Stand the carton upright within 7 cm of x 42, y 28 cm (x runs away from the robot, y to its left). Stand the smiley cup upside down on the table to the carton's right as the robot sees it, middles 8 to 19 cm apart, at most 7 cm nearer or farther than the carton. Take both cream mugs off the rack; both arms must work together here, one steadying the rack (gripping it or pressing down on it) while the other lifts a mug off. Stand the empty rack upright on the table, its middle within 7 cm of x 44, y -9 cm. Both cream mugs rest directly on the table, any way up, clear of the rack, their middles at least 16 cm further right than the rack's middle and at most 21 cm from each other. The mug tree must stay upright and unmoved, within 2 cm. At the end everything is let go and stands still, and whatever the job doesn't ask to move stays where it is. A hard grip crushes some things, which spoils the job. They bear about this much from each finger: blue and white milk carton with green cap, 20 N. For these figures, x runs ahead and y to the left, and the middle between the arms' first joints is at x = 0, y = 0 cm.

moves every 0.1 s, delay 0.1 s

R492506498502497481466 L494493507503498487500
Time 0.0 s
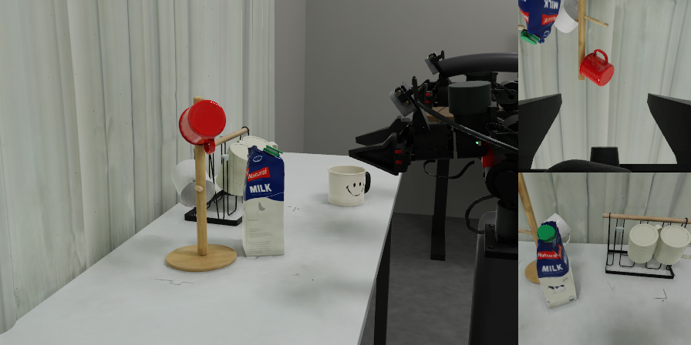C513 R580540632404503529471500404084 L539546508404513526475508404084

R485513497503494461466 L488485515507497474500
R477521496504490450479 L478481525507493469500
R473529494504487448500 L473489531504490468500
R471540494503483447500 L471501538499489472500
R470546494502482448500 L471506541497489477500
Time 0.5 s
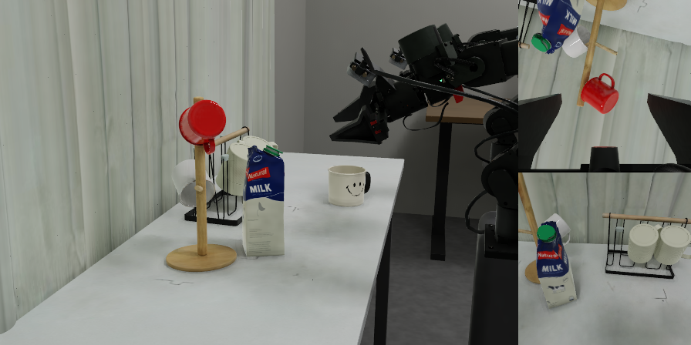C513 R570546631422559519489517402051 L530540520416550522487522403084

R473557493500480450500 L475513543495490482500
R477562491499479451500 L478516544493490486500
R484566490497480454500 L482522544492491489500
R489567490495480457500 L485525544491491491500
R498543493496488473500 L489528544490492493500
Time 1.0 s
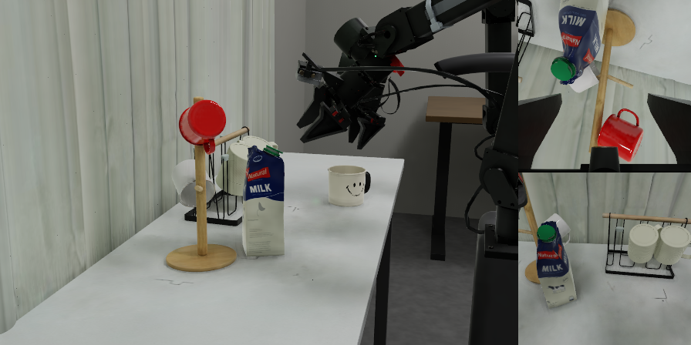C513 R556573629483599504530508405051 L519547542431572506505513401084

R504517495498494489500 L491530544490493495500
R504500497499498497500 L495520524493495497500
R501502498 L498508506496497499500
R502504498 L498499497498498501500
R503504498 L498500498
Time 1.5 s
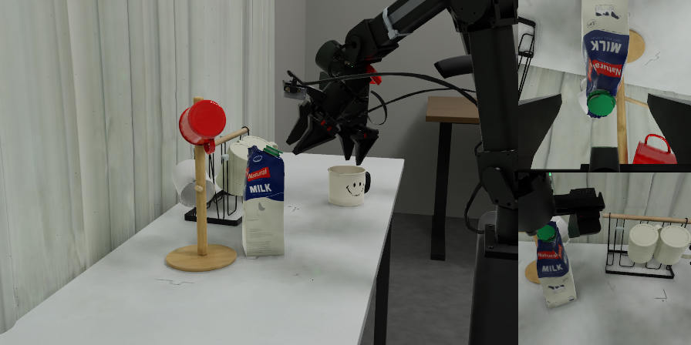C513 R556580628499600501538502407051 L516556556436576495512503401084

R502502498 L499501498
R501501498 L499501498
hold
hold
hold
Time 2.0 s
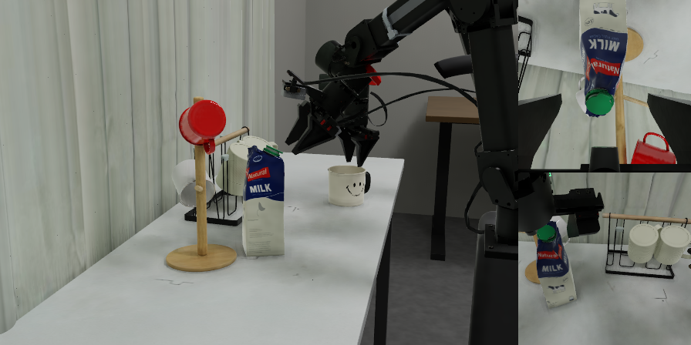C513 R556580627500600500538500408051 L516556556435576493512502401084

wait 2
R502514499 L491509499500500500494
R504528498 L482519498500500500494
R502531499 L477525498
R499527500 L478526499
R497518501 L479523500
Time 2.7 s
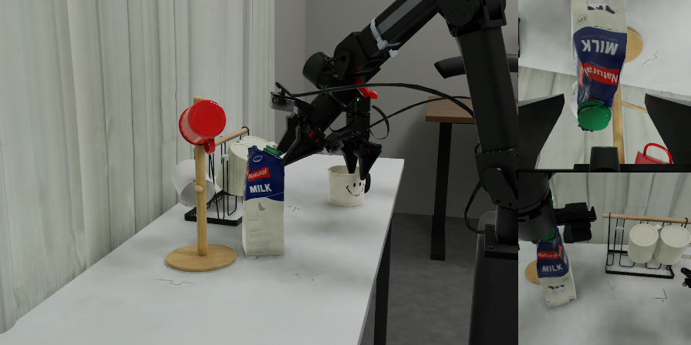C513 R558589627502600500539499408051 L509562554435575491514501401079

R498514500 L481522501
R499507500 L487517502
R499503500 L490512503
R500501500500500501494 L495506503501502500494
R500501500500500501494 L498503503501502500494
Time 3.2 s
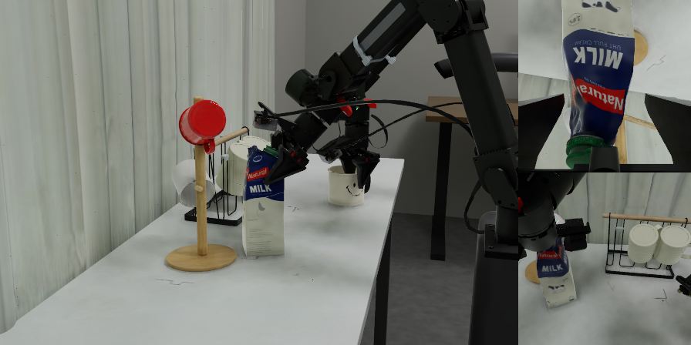C513 R557594627500600500539500408049 L502570553435575491514501401077

R500501500500500500488 L500501503501502500488
R500501500500500500488 L501502502500501499488
R501501500500500500488 L502502502500501499488
R500500500500500500488 L502502502500501499488
R500500500500500500488 L501501502501501499488
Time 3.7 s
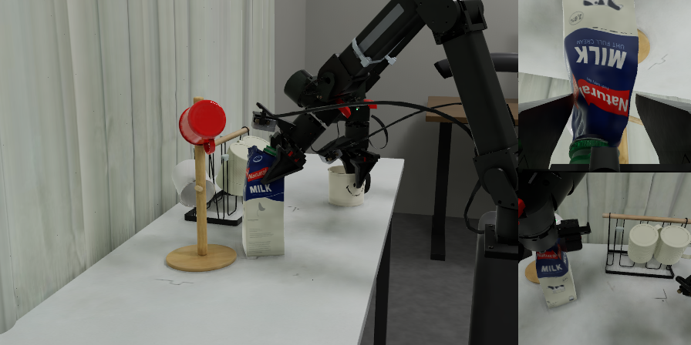C513 R557594627500600500539500408030 L501571553435575492513501401058

R500500500500500500488 L501501501500501499488
R500500500500500500488 L501501501500501499488
R500500500500500500490 L501501500500501500488
R500500500500500500492 L501501500500500500494
R500500500500500500494 L500501500500500500494
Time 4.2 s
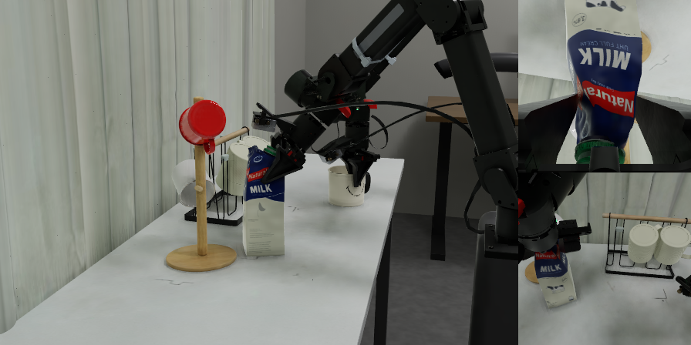C513 R557594627500600500539500408009 L502571554435575493512501401052

R500500500500500500495 L500501500500500500494
L500500500500500500504
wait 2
R500487500500500500504 L500494500
R500475500 L500487500
R500466501 L500481500
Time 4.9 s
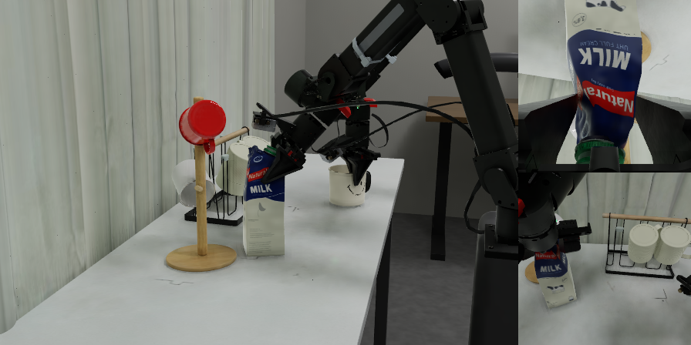C513 R557592627500600500539500408004 L502571554435576493512501401052

R501467501 L499475500
R503480500 L498481500
R502492500 L498490500
L498495500
L498494500
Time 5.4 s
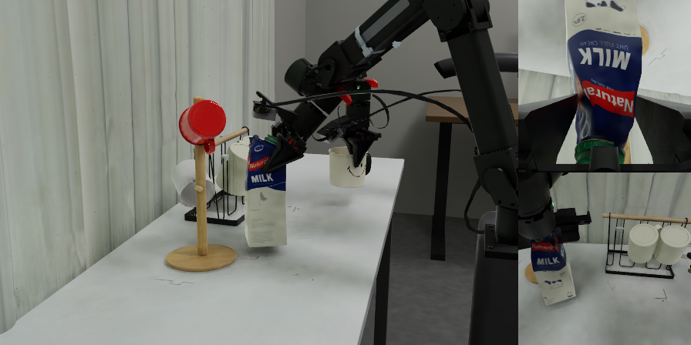C513 R557582627500600500539500408004 L502565554436577493512500401052

L498494500
L498494500
L498495500
L498496500
L499497500
L499498500
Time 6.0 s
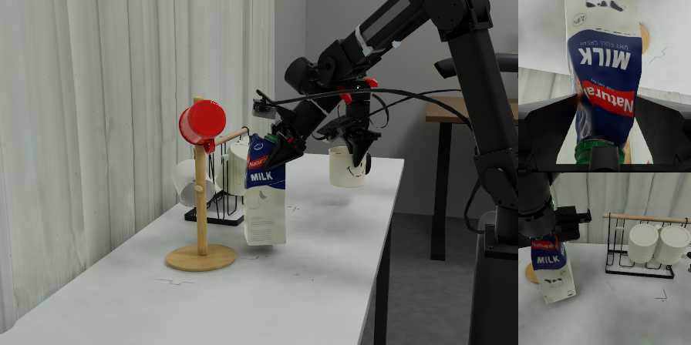C513 R557582627500600500539500408004 L502565554435576493512501401052

hold
hold
hold
R495492494492516507500 L502500480500503500500
R490484487484532514500 L504500459500506500500
R486479482478543518500 L504501448500509500500
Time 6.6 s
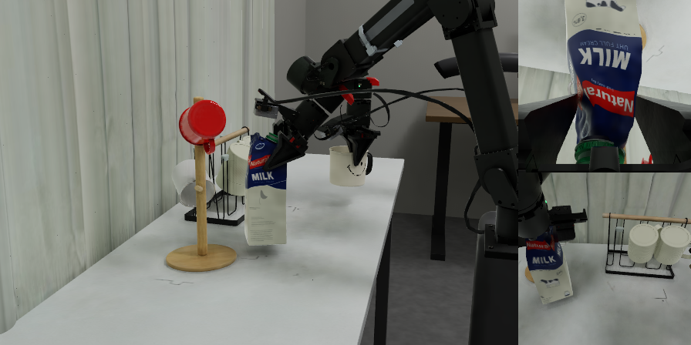C513 R556580625495600495529497404004 L503564549435575494511501401052

R484478480476545518500 L505502451500511500500
R483477480473544517500 L506502454500513499500
R482476480471543516500 L506501454500513500500
R480475480466540514500 L506502454500512500500
R480474481462538513500 L506502455500513500500
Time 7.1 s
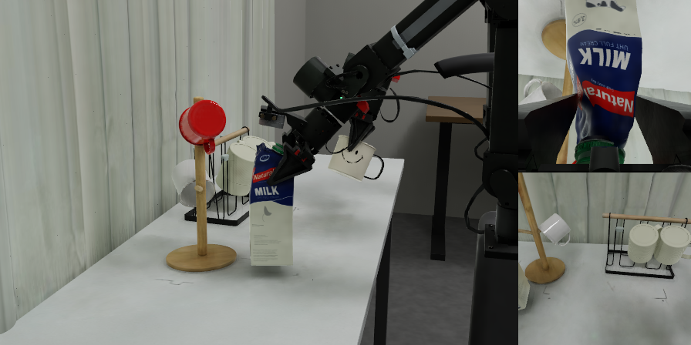C513 R551569617459587473470460413004 L505564523435576501499501400052

R476473480457533510500 L504511469500511500500
R473473480455529508500 L503519483500509500500
R469475480452523505500 L502519498501506500500
R467477480449519502500 L501513502501504501500
R465477480449513499500 L500506505501503501533
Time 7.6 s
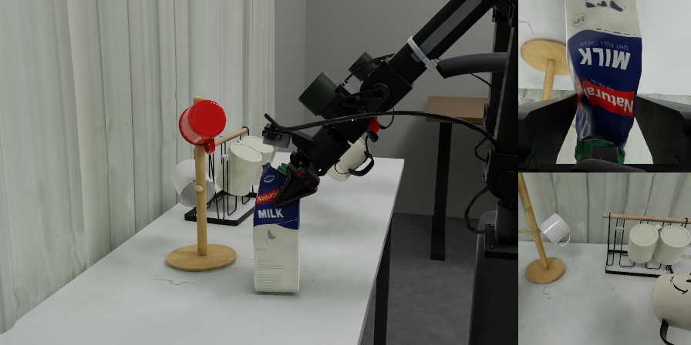C513 R541561608433555450448418478004 L507570510435576506490499400052

R465476481449509498500 L500504504501502500533
R465475480451503495500 L501503504501502500522
R466474479452497493500 L501503503501502499505
R470474480456492491500 L502503503
R474476481460490490500 L502503503
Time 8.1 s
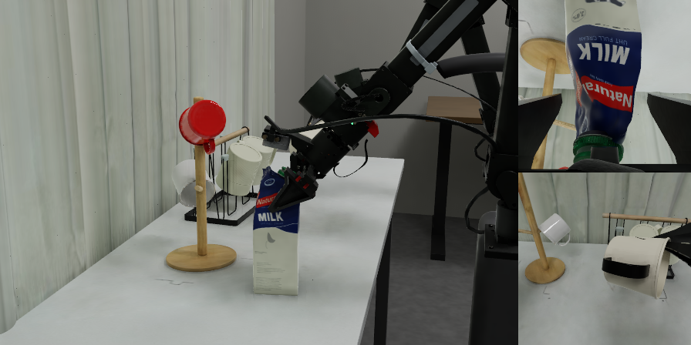C513 R525555600431516429440434544004 L507570510434575506490499401083

R486483488475493494500 L502503503
R497490494489496497500 L502502501
R501494499497499500500
R501497500
hold
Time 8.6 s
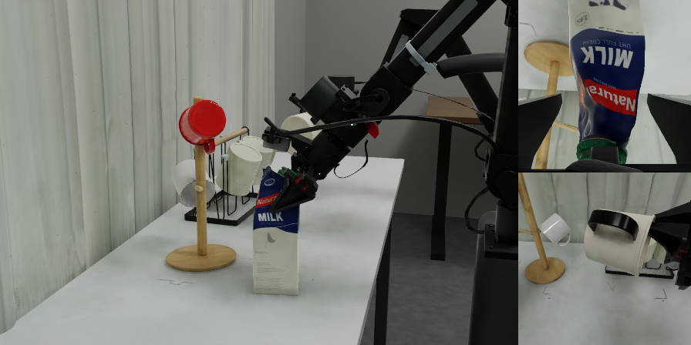C513 R519550596437500422432453555004 L507571511435576508488500401083

hold
hold
hold
hold
hold
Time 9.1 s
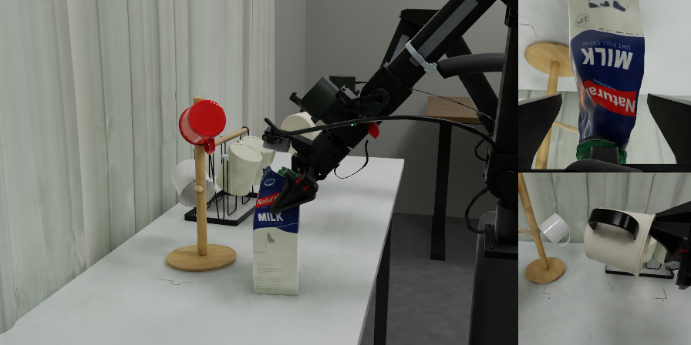C513 R520550596437499422432452556004 L507571511435576508488500401083

L514484498
L529469496
L535460503506500498500
L537463510511499494500
L530465528524498487500
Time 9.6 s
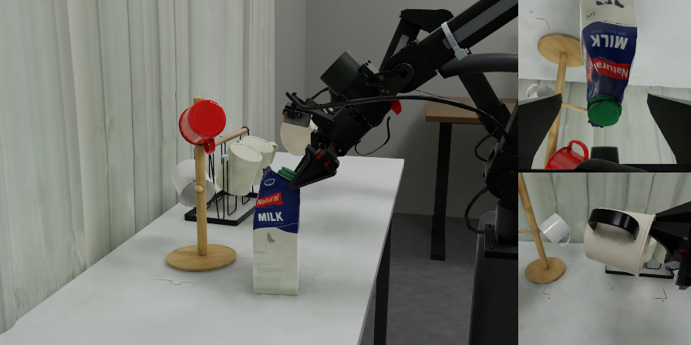C513 R520550596437499422432452556004 L517559511435575511488504401083

L524466542535498482500
L522468551540497476465
L522468553539496473465
L520472555537496469478
L518476557536497466495
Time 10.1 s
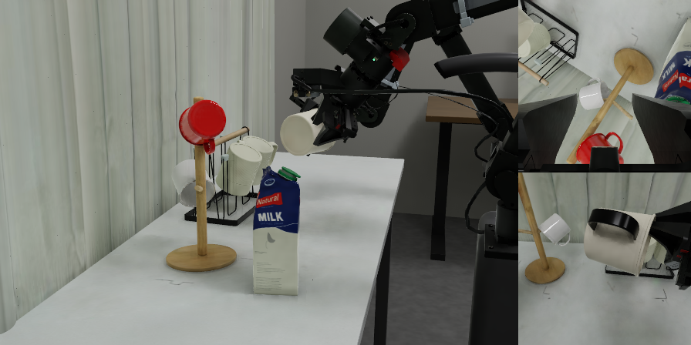C513 R520550596437499422432452556004 L526542530457575550501556417052

L515484560532498462500
L513489563529498460500
L512493563526499458500
L510492563524500458500
L505492540515500473500
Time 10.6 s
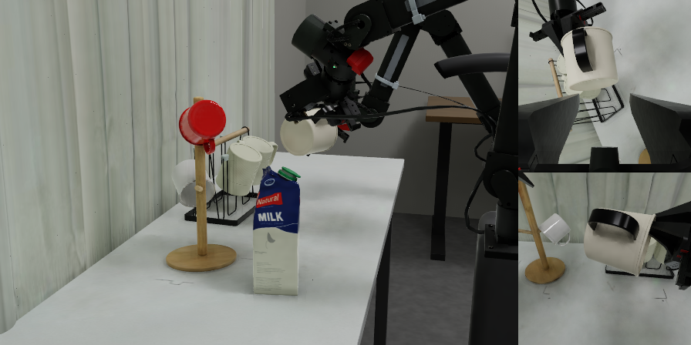C513 R520550596437499422432452556004 L531537558497557582546574450049

L502494516507500488500
L499495503502499498500
L499498501
L499498501
hold
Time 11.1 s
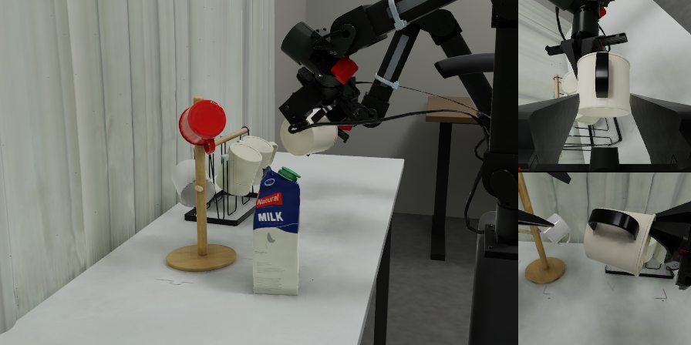C513 R520550596437499422432452556004 L532536565506549587558569457049

hold
L500504510
L500508518499501501500
L499511519
L498511515
L497508512
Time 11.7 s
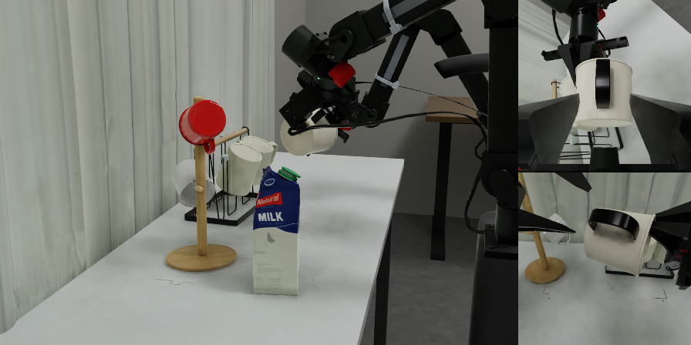C513 R520550596437499422432452556004 L533538571507549587557569456049

L498507510
L499507508
L499507507
L499507507
L499508506
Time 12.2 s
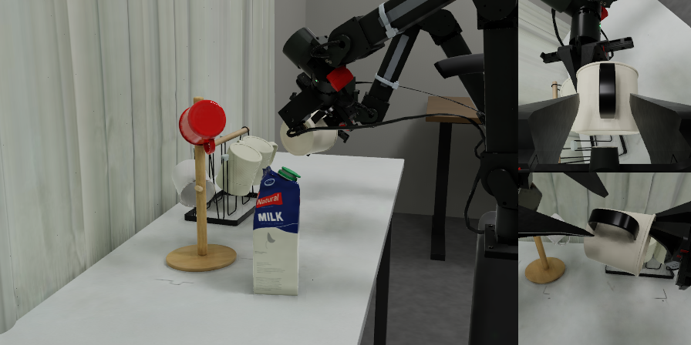C513 R520550596437499422432452556004 L532540575507549587556570456049

L500507506
L499506504
L499505502499500500460
L499504500499500500460
L499503500499500500465
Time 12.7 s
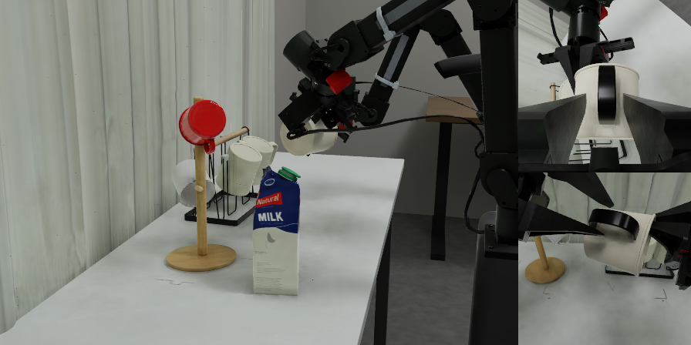C513 R519550596437499422432452556004 L533542577507549587557570456026

L499503500499500501485
L499503500499500501486
L499502500499500501486
L499502500
hold
hold
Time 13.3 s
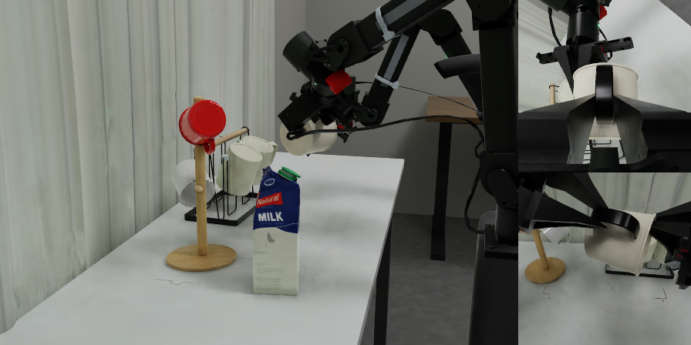C513 R519550596437499423432452556004 L533542577507549587556570456016

hold
R500501499500499500540
R500501499500499500540
R500501500500500499530 L501498500
R500500500500501499511 L501496501
